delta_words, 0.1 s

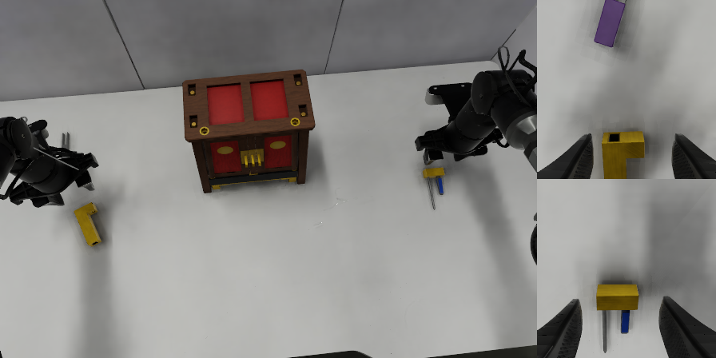R 336 697 329, 2 100 1, 100 -2 9, 51. L -355 701 257, 1 100 4, 87 -3 48, 51. Camera 760, 0 93 37, 100 -1 0

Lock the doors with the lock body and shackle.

R down 1 near 5 tipnear 2 cw 1 open 1 L right 2 up 1 near 14 tipnear 5 ccw 2 tipright 3 open 1
